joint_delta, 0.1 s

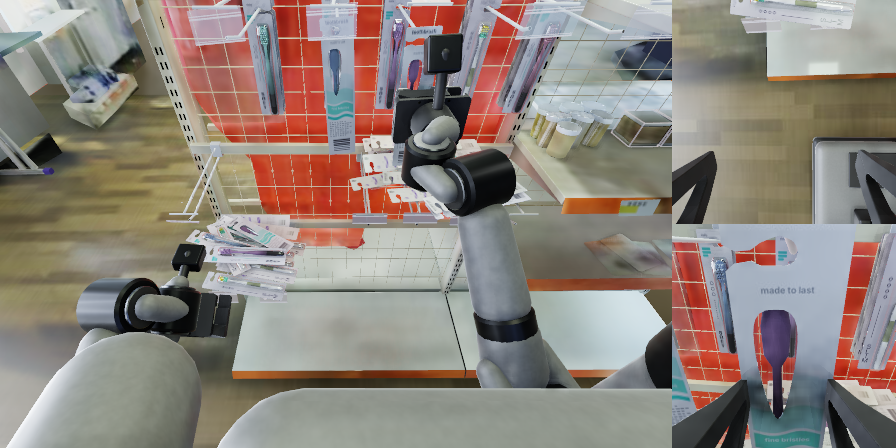R joints 4 2 -24 -142 -3 50 18, 581 -67 1060, 100 6 -3, 6 -100 3, 46. L joints 34 34 29 -149 52 85 19, 360 309 755, 44 8 -89, 0 -100 -9, 89. Torso joints 701. Base. Camera 64 59 1296, 70 0 -72, 0 -100 0

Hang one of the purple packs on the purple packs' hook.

R502466497500464519474499 B500500500
